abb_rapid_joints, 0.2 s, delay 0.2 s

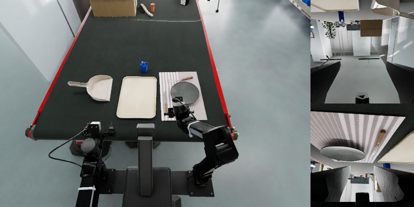R joints 21 85 37 10 14 9, 381 -152 119, 78 4 -62, -7 100 -3, 45. L joints 4 3 0 -1 3 2, 246 258 197, 100 1 -8, -1 100 2, 85. Camera -174 -45 971, 57 3 -82, 2 -100 -2
T_ROB_R: MoveAbsJ [20.5,84.9,37.1,10.2,14.2,8.6], vmax, fine, tool0;
T_ROB_R: g_MoveTo 45.3;
T_ROB_L: MoveAbsJ [3.8,3.5,-0.1,-0.7,3.1,2.1], vmax, fine, tool0;
T_ROB_L: g_MoveTo 85.2;

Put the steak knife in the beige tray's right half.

T_ROB_R: MoveAbsJ [21.4,102.7,60.0,-6.5,11.6,12.4], vmax, fine, tool0;
T_ROB_R: g_MoveTo 39.8;
